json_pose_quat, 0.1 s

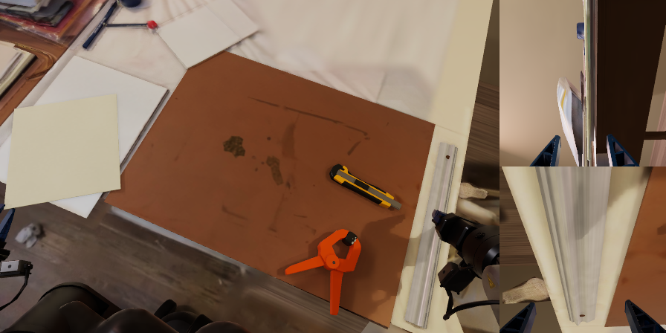R 554 -270 75, 55 11 -83, -16 99 2, 63. L 39 591 14, 96 27 1, 1 0 -100, 31. Camera 165 18 744, 35 20 -92, 54 -84 2
{"right": {"position": [0.554, -0.270, 0.075], "rotation": [0.293, -0.077, 0.953, 0.032], "gripper": 0.063}, "left": {"position": [0.039, 0.591, 0.014], "rotation": [0.566, -0.561, 0.427, -0.428], "gripper": 0.031}}

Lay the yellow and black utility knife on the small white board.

{"right": {"position": [0.554, -0.269, 0.074], "rotation": [0.292, -0.077, 0.953, 0.031], "gripper": 0.064}, "left": {"position": [0.031, 0.589, 0.016], "rotation": [0.564, -0.563, 0.427, -0.427], "gripper": 0.032}}
